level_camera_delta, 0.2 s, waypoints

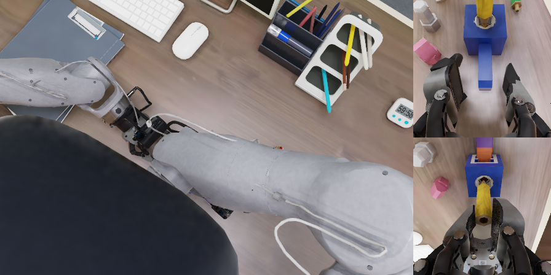R -41 845 66, 0 100 0, -66 0 -75, 19. L -100 914 120, 66 47 -58, -66 0 -75, 45. Camera 967, 0 98 18, 100 0 0

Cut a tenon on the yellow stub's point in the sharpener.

R499510499500500500481 L504513495500500501501
